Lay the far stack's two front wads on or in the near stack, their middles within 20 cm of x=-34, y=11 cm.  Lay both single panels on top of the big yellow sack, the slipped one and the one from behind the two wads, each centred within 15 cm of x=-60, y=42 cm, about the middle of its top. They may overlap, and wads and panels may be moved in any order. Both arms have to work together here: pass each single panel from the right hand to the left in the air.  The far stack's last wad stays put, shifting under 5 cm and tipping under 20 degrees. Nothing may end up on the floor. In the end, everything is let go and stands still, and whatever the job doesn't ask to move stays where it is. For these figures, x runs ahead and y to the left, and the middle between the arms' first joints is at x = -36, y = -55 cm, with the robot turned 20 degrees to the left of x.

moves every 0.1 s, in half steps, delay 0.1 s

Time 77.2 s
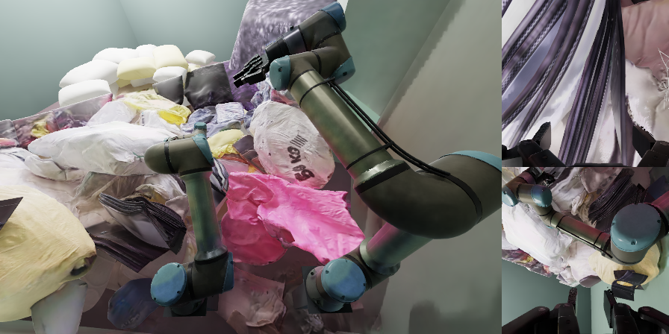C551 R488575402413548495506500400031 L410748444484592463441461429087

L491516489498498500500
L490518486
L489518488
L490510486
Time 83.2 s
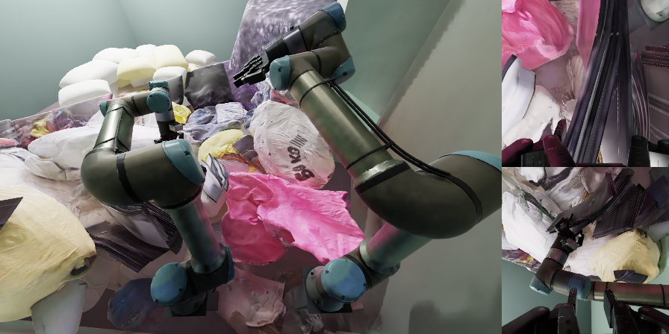C551 R488575402413548495506500400031 L402664404497593464445469423057

L429422415503488490490
L429422415506488489490
L429422415506488489490
L429420417506488489490
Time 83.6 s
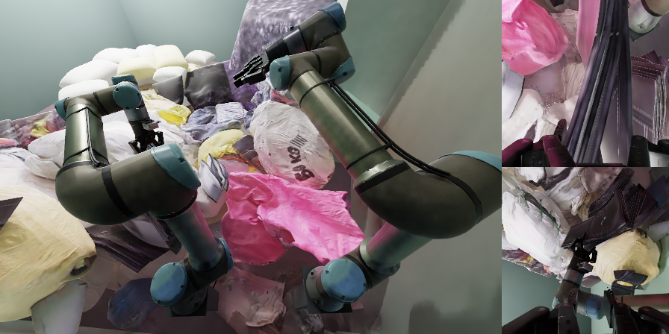C551 R488575402413548495506500400031 L390651388507594466449474418057

L429420417504488488490
L427420417504488488490
L427422417506488489490
L427422417505488491490
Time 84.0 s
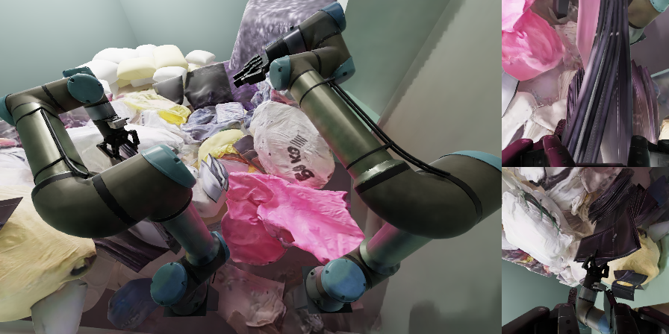C551 R488575402413548495506500400031 L377637373516594469453480414057

L429422415506488489490
L429420415504488488490
L429420415504488488490
L427422417503488490490
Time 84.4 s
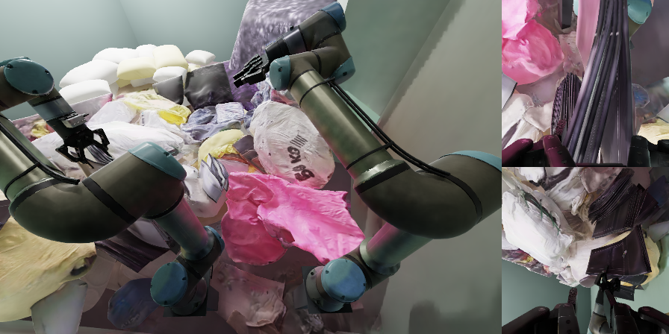C551 R488575402413548495506500400031 L364623358525593474458486410057

L427424417504488488490
L427424417506488489490
L453452447503492492490
L479480477
